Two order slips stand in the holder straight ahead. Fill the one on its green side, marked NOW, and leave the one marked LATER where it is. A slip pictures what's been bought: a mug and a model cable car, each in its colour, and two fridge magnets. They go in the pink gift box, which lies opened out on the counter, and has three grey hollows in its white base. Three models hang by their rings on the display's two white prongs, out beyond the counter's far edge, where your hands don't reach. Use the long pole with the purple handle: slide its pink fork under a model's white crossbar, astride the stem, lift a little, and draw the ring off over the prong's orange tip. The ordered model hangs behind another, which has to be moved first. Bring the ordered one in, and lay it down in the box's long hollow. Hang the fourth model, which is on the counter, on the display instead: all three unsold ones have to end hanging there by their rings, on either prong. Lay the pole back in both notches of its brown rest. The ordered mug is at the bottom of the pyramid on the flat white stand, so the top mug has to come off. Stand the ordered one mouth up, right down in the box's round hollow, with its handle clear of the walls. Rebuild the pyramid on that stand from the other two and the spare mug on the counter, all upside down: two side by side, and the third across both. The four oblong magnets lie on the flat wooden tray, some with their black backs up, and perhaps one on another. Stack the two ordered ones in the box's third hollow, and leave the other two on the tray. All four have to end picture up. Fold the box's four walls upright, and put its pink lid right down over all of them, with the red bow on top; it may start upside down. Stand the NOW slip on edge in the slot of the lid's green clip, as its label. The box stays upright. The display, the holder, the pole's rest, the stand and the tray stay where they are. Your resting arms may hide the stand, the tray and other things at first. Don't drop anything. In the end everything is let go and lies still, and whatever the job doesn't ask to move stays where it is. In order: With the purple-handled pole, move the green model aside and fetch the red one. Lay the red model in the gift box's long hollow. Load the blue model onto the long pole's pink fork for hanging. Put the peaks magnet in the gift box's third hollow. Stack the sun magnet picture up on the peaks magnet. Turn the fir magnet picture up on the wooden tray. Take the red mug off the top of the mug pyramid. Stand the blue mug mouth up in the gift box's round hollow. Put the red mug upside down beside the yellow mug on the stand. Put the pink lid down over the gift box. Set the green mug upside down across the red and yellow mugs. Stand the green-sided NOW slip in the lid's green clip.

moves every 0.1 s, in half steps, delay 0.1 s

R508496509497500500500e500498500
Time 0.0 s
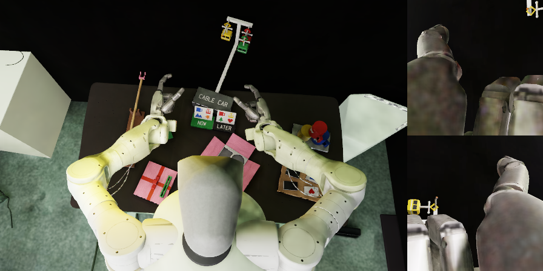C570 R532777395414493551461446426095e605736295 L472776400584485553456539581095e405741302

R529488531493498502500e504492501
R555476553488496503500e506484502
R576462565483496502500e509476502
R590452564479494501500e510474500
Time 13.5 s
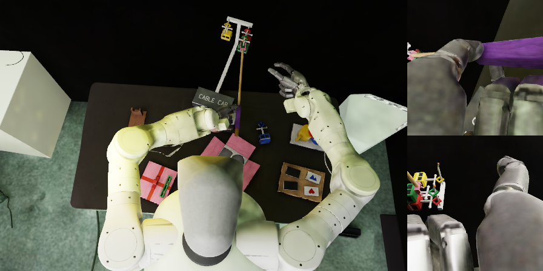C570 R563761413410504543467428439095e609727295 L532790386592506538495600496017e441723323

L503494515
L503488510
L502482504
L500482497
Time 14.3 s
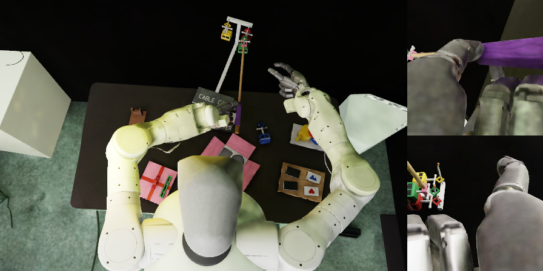C570 R563761413410504543467428439095e609727295 L532786386593506537495600496017e440721323

L490494477
L490494477
L490496477
L490498477
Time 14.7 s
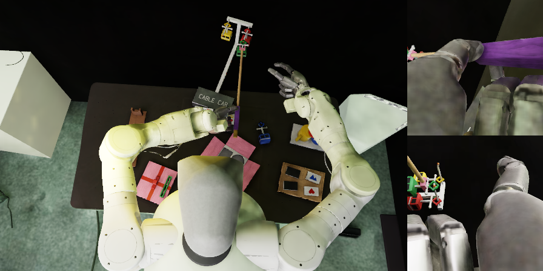C570 R563761413410504543467428439095e609727295 L530785381593506537495600496017e435720322

L489498476
L486498482
L484498488
L480500497
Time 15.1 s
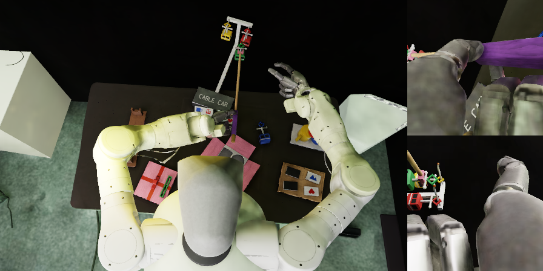C570 R563761413410504543467428439095e609727295 L527785377593506537495600496017e431719322

L476500504
L477500507
L475500509
L474498510
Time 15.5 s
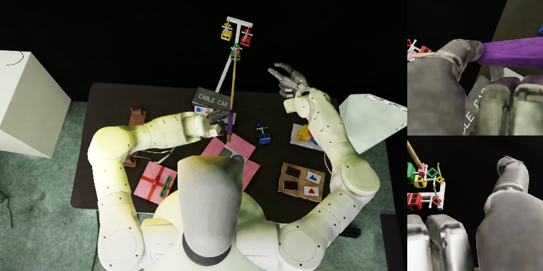C570 R563761413410504543467428439095e609727295 L522785377592506538495600496017e427718321

L474498510
L474500510
L477500510
L487498507
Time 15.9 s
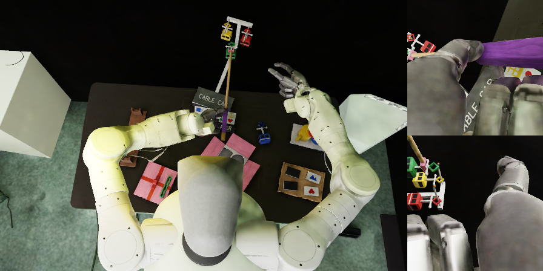C570 R563761413410504543467428439095e609727295 L517785379592506538495600496017e424717320

L486498504
L482500506
L485500506
L486500504
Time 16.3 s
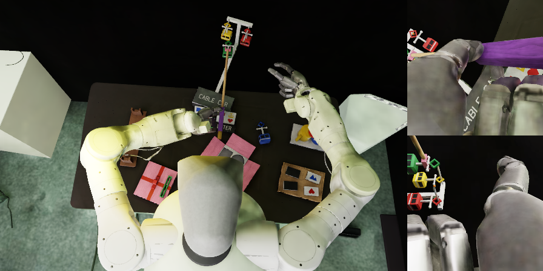C570 R563761413410504543467428439095e609727295 L514785381592506538495600496017e423716319

L485500506
L487498507
L489498504
L490500503
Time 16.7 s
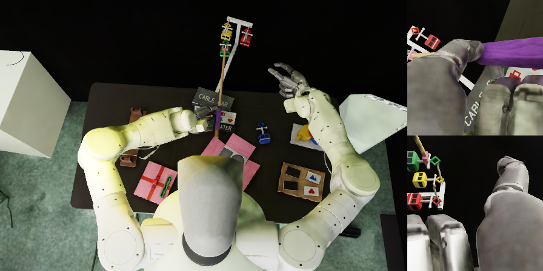C570 R563761413410504543467428439095e609727295 L511785382592506538495600496017e421716319

L492500504
L492500504
L492500504
L492498504
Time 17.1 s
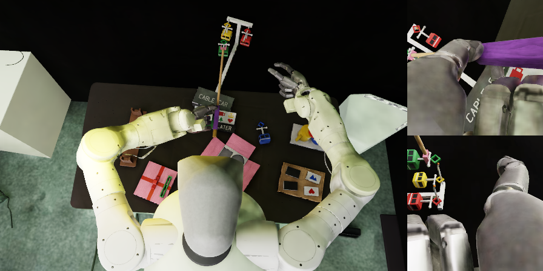C570 R563761413410504543467428439095e609727295 L509785383592506538495600496017e420716318

L493498502
L496500502
L496500502
L493500502
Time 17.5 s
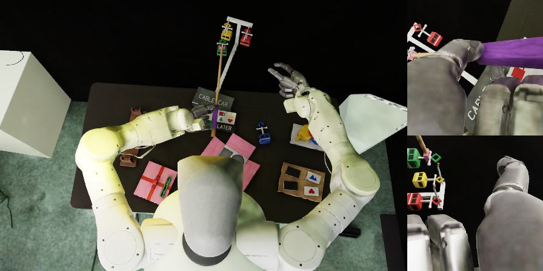C570 R563761413410504543467428439095e609727295 L508785383592506538495600496017e420716318

L493500502
L493500502
L493498502
L493498502
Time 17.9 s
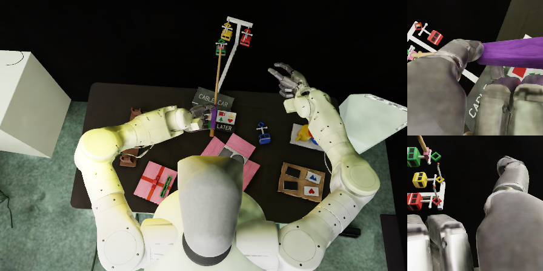C570 R563761413410504543467428439095e609727295 L506785384592506538495600496017e419715318

L493500502
L495500503
hold
hold
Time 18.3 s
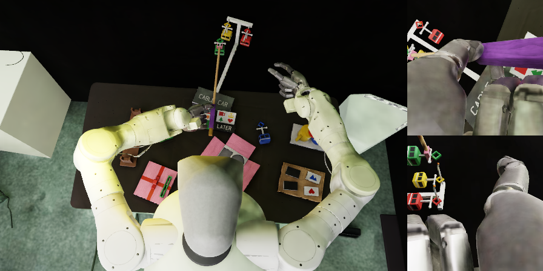C570 R563761413410504543467428439095e609727295 L505785384592506538495600496017e419715318

hold
hold
L505500509
L511502519
L513500523
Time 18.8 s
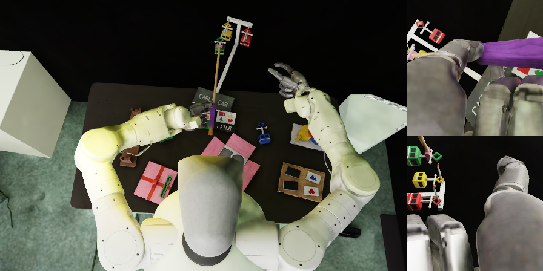C570 R563761413410504543467428439095e609727295 L505785386592506538495600496017e420716318

L511500524
L511500522
L511502519
L509502517
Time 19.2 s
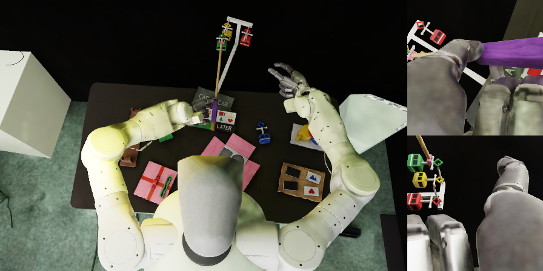C570 R563761413410504543467428439095e609727295 L507785391592506538495600496017e424717320

L509504517
L509504520
L511504519
L508510512
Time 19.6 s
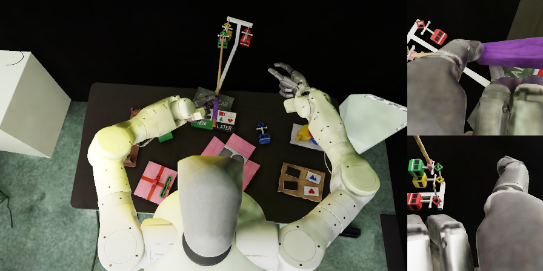C570 R563761413410504543467428439095e609727295 L509786395592506538495600496017e428719321

L505516507
L502518501
L501520498
L499514492
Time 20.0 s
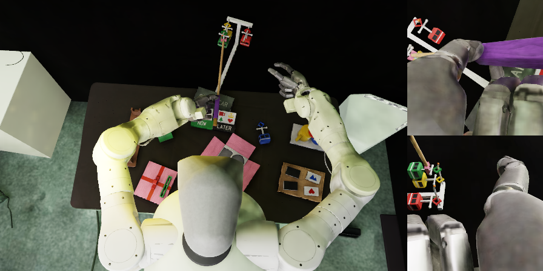C570 R563761413410504543467428439095e609727295 L510789396592506538496600496017e431721321

L500510484
L496506479
L496502473
L496500476
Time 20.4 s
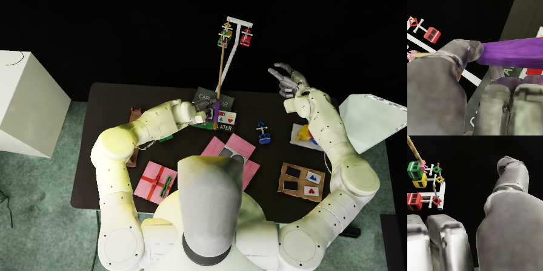C570 R563761413410504543467428439095e609727295 L510791392593506537496600496017e429721321

L497500478
L507500485
L515500491
L523500493
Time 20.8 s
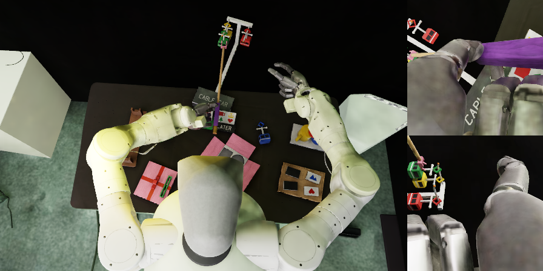C570 R563761413410504543467428439095e609727295 L510791388593506538495600496017e427720320

L527500496
L528500497
L527500498
L528498500
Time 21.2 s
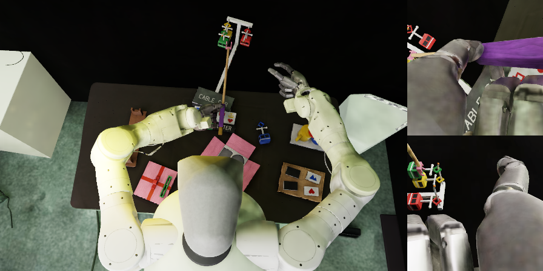C570 R563761413410504543467428439095e609727295 L516791387593506537495600496017e430721321

L530498498
L528500497
L525500497
L517500498
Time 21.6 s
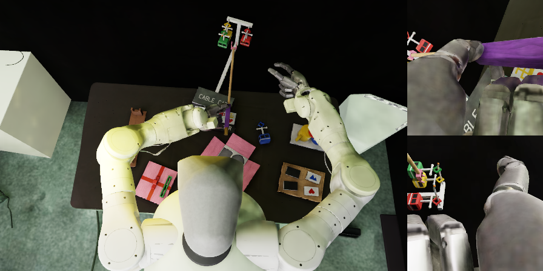C570 R563761413410504543467428439095e609727295 L522791387593506537495600496017e433722322

L516500500
L518500499
L517500498
L516500500
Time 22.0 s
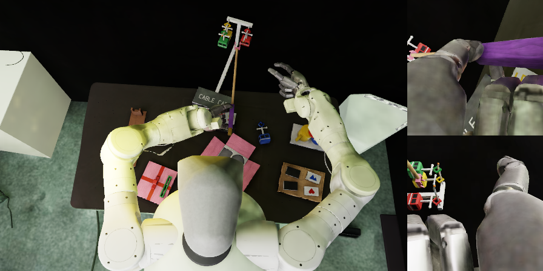C570 R563761413410504543467428439095e609727295 L525791387593506537495600496017e436723322

L516500500
L517500498
L514500498
L511500499
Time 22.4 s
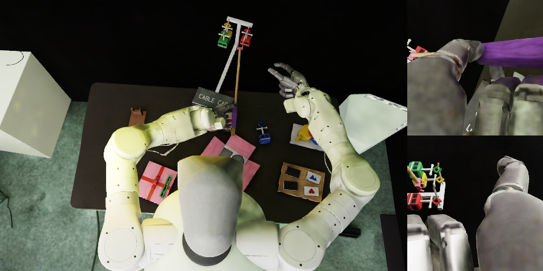C570 R563761413410504543467428439095e609727295 L528791386593506537495600496017e438723322

L510500500
L508500499
L508500499
L508500499
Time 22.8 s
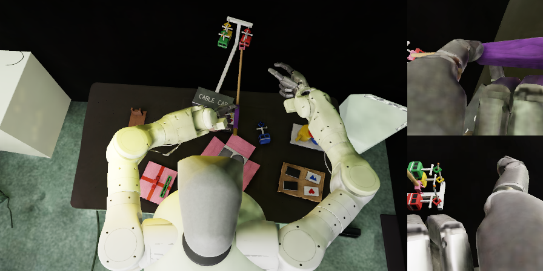C570 R563761413410504543467428439095e609727295 L530791386593506537495600496017e440724323

L508500499
L506500499
L506500499
L507500501
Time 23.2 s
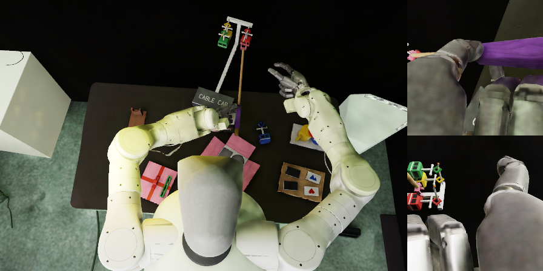C570 R563761413410504543467428439095e609727295 L532791386593506537495600496017e441724323

L507500501
L507500501
L508500499
L507500498
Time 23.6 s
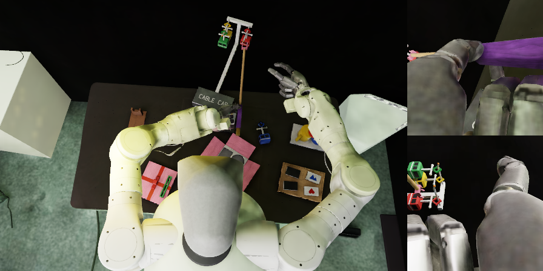C570 R563761413410504543467428439095e609727295 L533790386593506537495600496017e442724323

L506500499
L507500501
L506500499
hold
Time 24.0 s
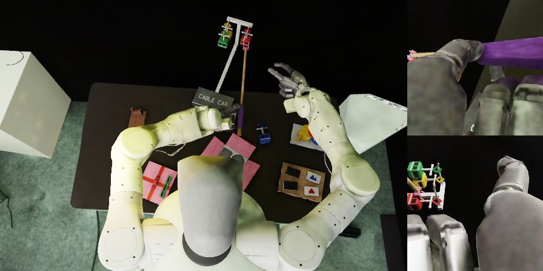C570 R563761413410504543467428439095e609727295 L535790386593506537495600496017e443724323

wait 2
L500502510
L500502523
L503502525
L504502524
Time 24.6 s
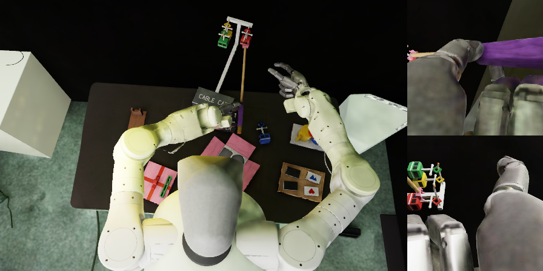C570 R563761413410504543467428439095e609727295 L535791389592506538496600496017e445725323

L504502524
L504500524
L505500522
L505500522
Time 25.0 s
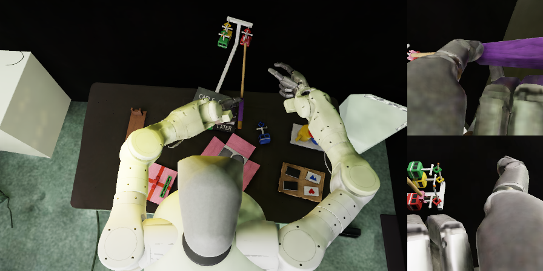C570 R563761413410504543467428439095e609727295 L535791395592506538496600496017e450726322

L505498519
L503494515
L502488507
L500484503
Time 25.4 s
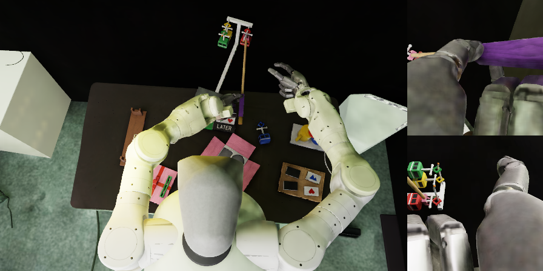C570 R563761413410504543467428439095e609727295 L536790399592506538496600496017e454727322

L498482499
L497484495
L494490488
L491496483
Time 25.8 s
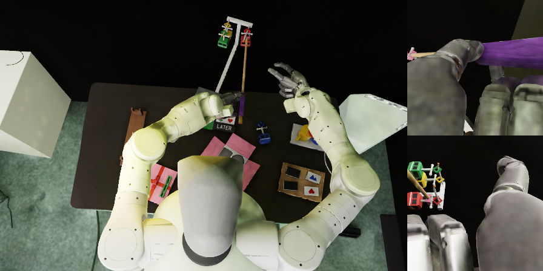C570 R563761413410504543467428439095e609727295 L536787397593506537495600496017e451725323

L491498480
L489498478
L489498478e466504498
L489500478e468506498
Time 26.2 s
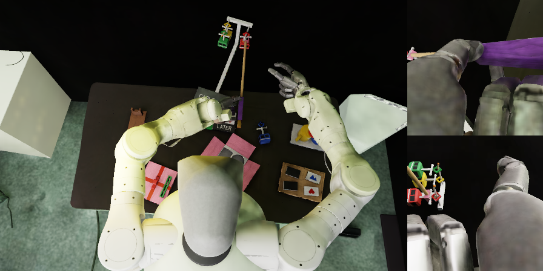C570 R563761413410504543467428439095e609727295 L534786393593506537495600496017e446723323

L487502477
L489498478
L489498478
L490498477
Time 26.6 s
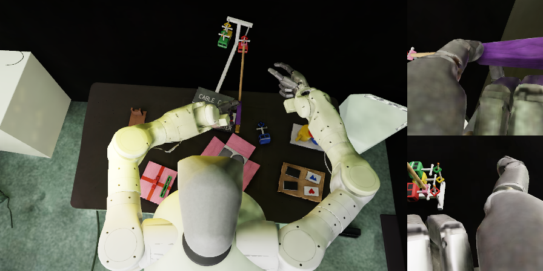C570 R563761413410504543467428439095e609727295 L532786387593506537495600496017e440723323

L489498478
L491496480
L494498488
L493498489
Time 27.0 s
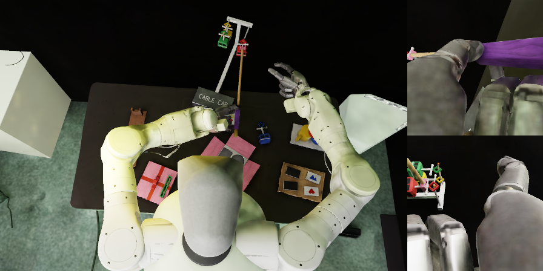C570 R563761413410504543467428439095e609727295 L530786383593506537495600496017e435722322

L492498484
L493498487
L494498488
L494498488
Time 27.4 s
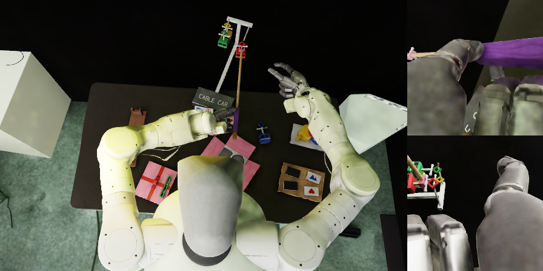C570 R563761413410504543467428439095e609727295 L529786380593506537495600496017e433722322

L494498488
L495500491
L495500493
L496500492
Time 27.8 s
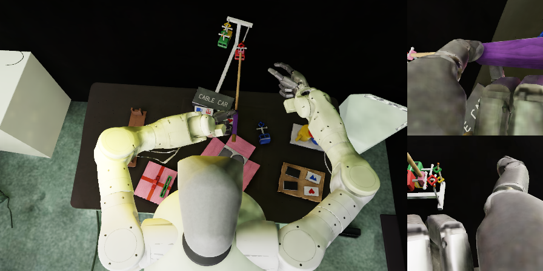C570 R563761413410504543467428439095e609727295 L528785377593506538495600496017e431721321

L496500492
L496500492
L497500495
L497500495
